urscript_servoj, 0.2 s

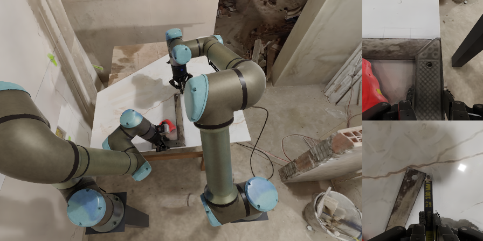R joints 101 -55 78 -95 -93 170, 583 -74 84, -30 -11 -95, 37 -93 -1, 12. L joints 37 -82 148 -176 -103 -146, 297 32 27, 1 -39 -92, -100 -2 0, 40. Camera -100 -31 961, 49 -2 -87, -7 -100 -2
servoj([1.7582, -0.9525, 1.3529, -1.6563, -1.6244, 2.9722]) # right
rq_move(219) # right
servoj([0.6447, -1.4267, 2.5828, -3.0749, -1.7994, -2.5530]) # left
rq_move(138) # left

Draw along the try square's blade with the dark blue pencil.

servoj([1.7627, -0.9586, 1.3721, -1.6331, -1.6296, 2.9794]) # right
rq_move(255) # right
rq_move(254) # left
